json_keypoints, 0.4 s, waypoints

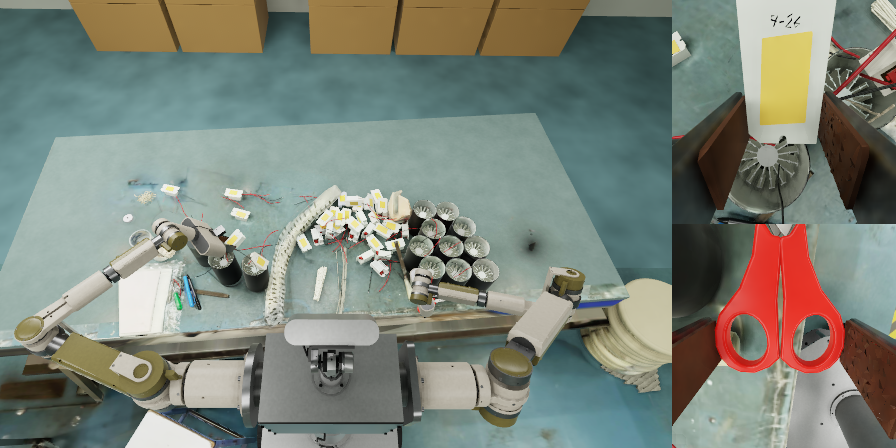R 360 -332 61, 5 -18 -98, -98 -20 -1, 69. L 511 369 234, 30 -39 -87, -76 -65 2, 39. Camera -140 0 1424, 53 -1 -85, 0 -100 1
{"right": {"points": [354.1, -310.6, 178.7, 403.7, -323.2, 61.4, 316.6, -341.1, 60.2]}, "left": {"points": [474.8, 415.1, 338.3, 488.3, 349.8, 234.3, 533.1, 387.6, 232.9]}}

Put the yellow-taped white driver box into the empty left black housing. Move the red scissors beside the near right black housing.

{"right": {"points": [350.4, -337.4, 160.1, 396.8, -343.1, 42.1, 319.6, -372.0, 42.0]}, "left": {"points": [450.3, 472.4, 302.5, 469.5, 406.5, 200.6, 510.5, 439.2, 200.7]}}
